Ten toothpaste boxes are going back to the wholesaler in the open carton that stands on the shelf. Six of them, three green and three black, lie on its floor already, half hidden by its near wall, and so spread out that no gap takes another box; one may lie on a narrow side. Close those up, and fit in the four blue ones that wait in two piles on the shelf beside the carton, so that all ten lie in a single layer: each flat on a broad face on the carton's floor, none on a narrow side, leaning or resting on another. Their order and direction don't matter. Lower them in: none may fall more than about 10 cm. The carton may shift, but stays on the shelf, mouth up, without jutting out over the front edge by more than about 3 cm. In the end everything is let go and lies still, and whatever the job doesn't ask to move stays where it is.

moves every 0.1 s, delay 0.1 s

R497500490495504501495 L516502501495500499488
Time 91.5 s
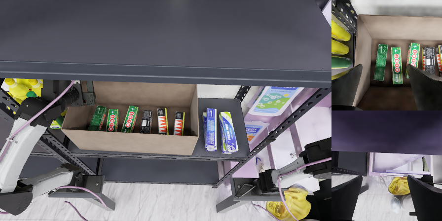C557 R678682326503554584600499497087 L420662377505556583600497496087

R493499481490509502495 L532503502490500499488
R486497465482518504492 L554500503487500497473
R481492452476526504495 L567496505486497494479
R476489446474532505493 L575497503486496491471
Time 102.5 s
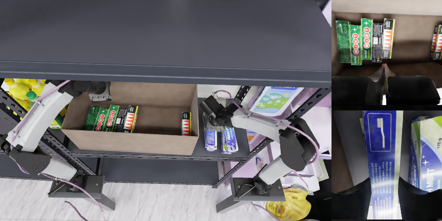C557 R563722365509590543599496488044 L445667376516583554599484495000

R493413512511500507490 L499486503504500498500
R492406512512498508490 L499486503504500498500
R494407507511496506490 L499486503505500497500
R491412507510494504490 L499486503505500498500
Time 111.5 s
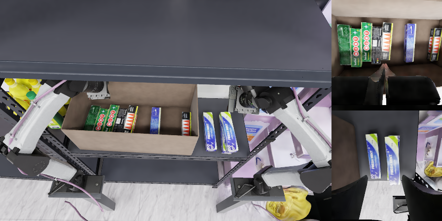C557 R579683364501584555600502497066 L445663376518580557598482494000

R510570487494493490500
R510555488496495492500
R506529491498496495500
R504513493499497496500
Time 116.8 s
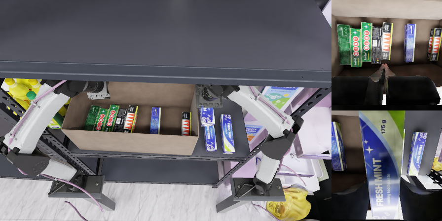C557 R545674367504588548600496500047 L445663376518580557598482494000

R498491507504504502490
R498492506504504502490
R498493506504503501490
R498493506504503501490
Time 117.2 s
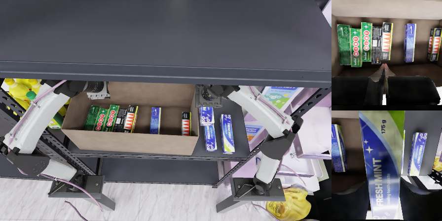C557 R545673368504587549600497499047 L445663376518580557598482494000

R498494506503503501490
R498494505503503501490
R497493505503503501490
R497494506503503501490
R497494506504502502490
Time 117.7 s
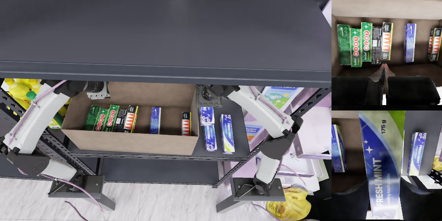C557 R546673368504587549600496498047 L445663376518580557598482494000

R497494506503502502490
R498494505503502501490
R498495505503502501490
R498494505503502501490
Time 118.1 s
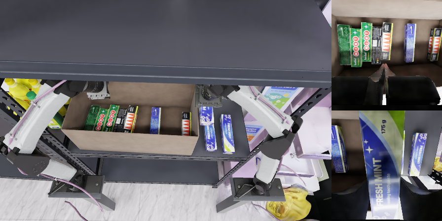C557 R545673368504587549600497498047 L445663376518580557598482494000

R499495505503502501490
R498495505503502501490
R498495504503502501490
R499495504503502501490
R499495505503502501490
R499495505503502501490
R498495504503502501490
R480493505503502506490
R463491506504502512490
R438495507504503517490
R424502506503503519490
R432532505500504510490
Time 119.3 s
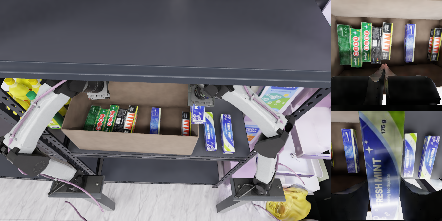C557 R530673370493585553600509499047 L445663376518580557598482494000

R448560503497506500490
R466577502494506492490
R476584502494506488490
R484581504496506489490
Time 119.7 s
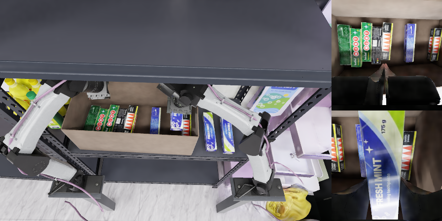C557 R515695370497588548600505497047 L445663376518580557598482494000

R489575504499505491490
R496567504500504495490
R500563504501504496490
R504555503501503497490
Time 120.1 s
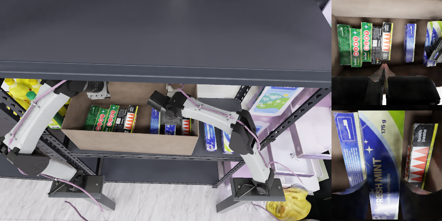C557 R511718370502589546600500495047 L445663376518580557598482494000

R505549503501503497490
R490532504501503501490
R475517505502503505490
R467507505502503508490
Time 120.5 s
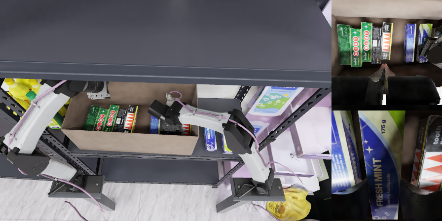C557 R511731370503589545600499495047 L445663376518580557598482494000

R460498504502503510490
R457493505502503511490
R456495505502503511490
R460500504501503510490
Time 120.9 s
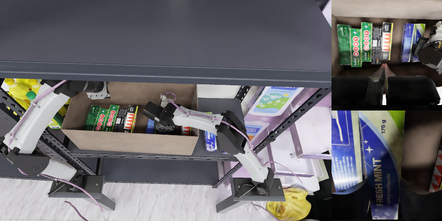C557 R500732371497588547600506494047 L445663376518580557598482494000

R464503503501503510490
R478504499500502506514
R488506496499501503512
R491507496499500502510
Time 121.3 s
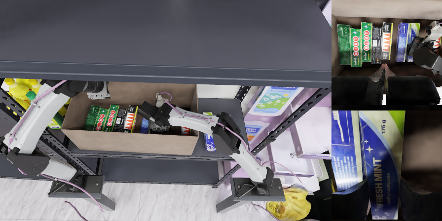C557 R495732372493587548599511494058 L445663376518580557598482494000

R493507497
R494508497
R494508497
R493481499500501504500
R492454502501502507500
